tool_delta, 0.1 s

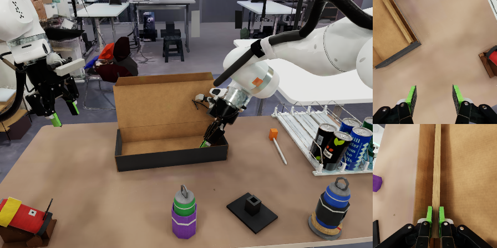R 57 524 710, -55 70 -47, -13 48 87, 13. L -331 361 630, 25 96 -10, -36 0 -93, 60. Camera 564, 0 52 86, 100 0 0

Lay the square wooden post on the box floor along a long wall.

R499503503500500499487 L500500500500500500501
